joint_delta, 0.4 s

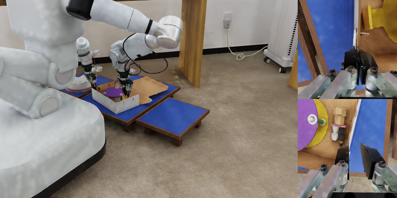R joints 0 39 -76 116 122 -3 54, 336 -132 205, 27 11 -96, -3 -99 -12, 17. L joints 7 -43 67 -106 -111 23 -53, 355 135 155, 21 -6 -98, -24 -97 1, 5. Camera -823 -1100 959, 73 51 -46, 58 -82 0

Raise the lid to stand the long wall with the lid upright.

R491403487479301447305490 L500501502501496504497495
